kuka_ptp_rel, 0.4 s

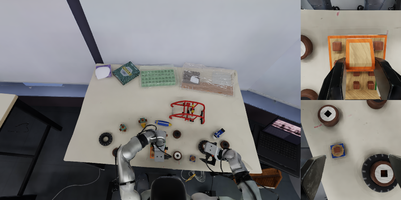R joints -32 -101 43 -5 57 5 55, 246 -225 111, 26 55 -79, 92 -39 3, 80. L joints -106 33 -101 20 -22 -40 -79, 238 23 91, -25 1 -97, -1 100 1, 31. Camera 71 60 1021, 48 2 -88, 4 -100 0

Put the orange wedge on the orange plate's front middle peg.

R: GRIP(80.8)
L: PTP_REL {A1 1.29, A2 -0.64, A3 -0.46, A4 2.09, A5 -0.43, A6 -2.03, A7 0.05}
L: GRIP(17.4)
